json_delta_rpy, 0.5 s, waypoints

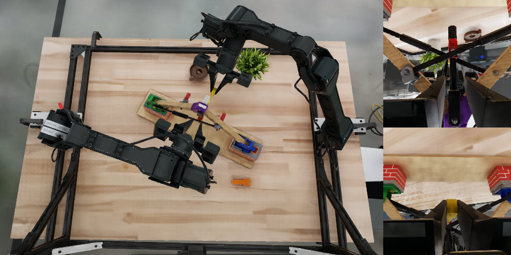R 137 -56 140, -64 30 -71, -41 -91 -1, 12. L 6 4 199, 78 -36 -50, 42 91 0, 23. Camera -170 12 913, 23 1 -97, 2 -100 0

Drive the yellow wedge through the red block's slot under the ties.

{"right": {"position": {"x": -15.6, "y": 7.6, "z": -0.8}, "rotation": {"roll": -0.3, "pitch": 0.0, "yaw": -0.2}, "grip": 0.00}, "left": {"rotation": {"roll": -0.1, "pitch": 0.0, "yaw": 0.0}, "grip": 0.30}}
